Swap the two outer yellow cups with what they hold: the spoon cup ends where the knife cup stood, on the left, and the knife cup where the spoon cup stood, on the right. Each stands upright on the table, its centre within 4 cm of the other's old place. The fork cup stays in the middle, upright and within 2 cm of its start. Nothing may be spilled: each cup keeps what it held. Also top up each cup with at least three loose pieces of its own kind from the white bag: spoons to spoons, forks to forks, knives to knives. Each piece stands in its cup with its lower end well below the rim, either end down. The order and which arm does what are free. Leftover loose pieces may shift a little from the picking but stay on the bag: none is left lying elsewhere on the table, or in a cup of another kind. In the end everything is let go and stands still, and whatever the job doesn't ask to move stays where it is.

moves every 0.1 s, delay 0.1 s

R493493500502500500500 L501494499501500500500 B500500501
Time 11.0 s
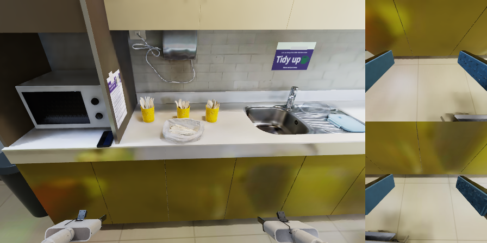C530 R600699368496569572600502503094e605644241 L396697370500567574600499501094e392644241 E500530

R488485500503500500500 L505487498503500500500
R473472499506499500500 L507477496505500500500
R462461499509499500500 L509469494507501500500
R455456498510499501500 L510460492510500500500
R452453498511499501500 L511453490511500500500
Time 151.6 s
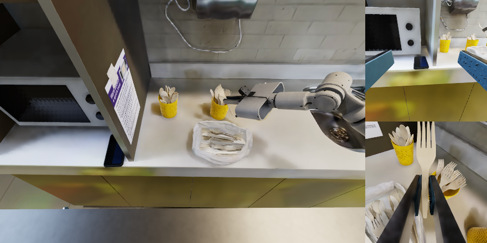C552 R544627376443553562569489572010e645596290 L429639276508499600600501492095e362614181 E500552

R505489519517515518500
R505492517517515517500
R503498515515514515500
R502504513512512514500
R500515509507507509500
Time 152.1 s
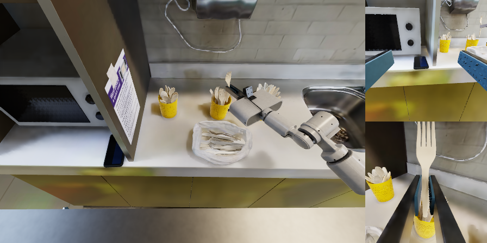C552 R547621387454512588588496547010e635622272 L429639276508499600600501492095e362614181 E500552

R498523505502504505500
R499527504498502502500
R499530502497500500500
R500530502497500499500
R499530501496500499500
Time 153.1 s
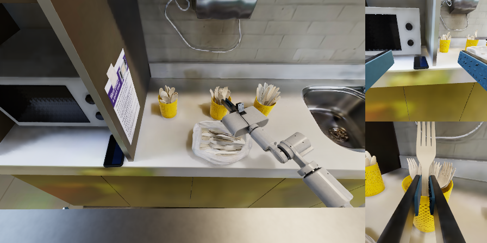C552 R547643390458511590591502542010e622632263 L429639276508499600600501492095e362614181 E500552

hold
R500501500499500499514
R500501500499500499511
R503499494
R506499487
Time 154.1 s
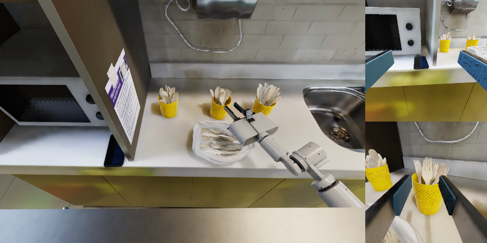C552 R552639377458511590591503542044e629633252 L429639276508499600600501492095e362614181 E500552

R511494476499500499519
R509496482499500500517
R506498488500500500508
R502500494
R500501498
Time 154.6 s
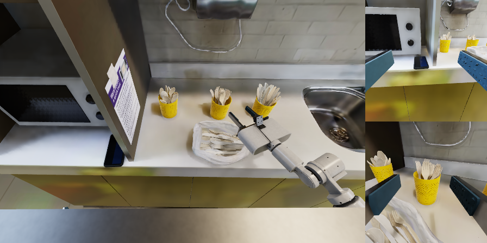C552 R557637368458511590591502542075e633634242 L429639277508499600600501492095e362614181 E500552

hold
hold
hold
hold
hold
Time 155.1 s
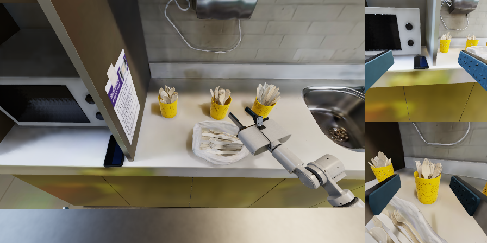C552 R557637368458511590591503542075e633634241 L429639276508499600600501492095e362614181 E500552

hold
hold
hold
hold
hold
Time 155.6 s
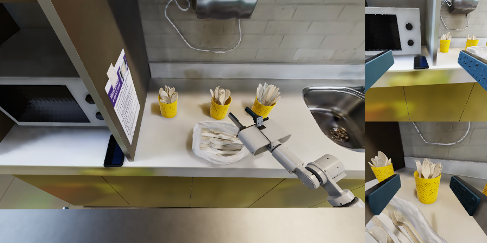C552 R557637368458512590591503542075e633634241 L429639276508499600600501492095e362614181 E500552

hold
hold
hold
hold
hold
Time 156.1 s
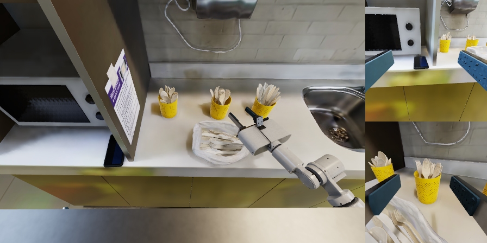C552 R557637368458512590591503542075e633634241 L429639276508499600600501492095e362614181 E500552

done
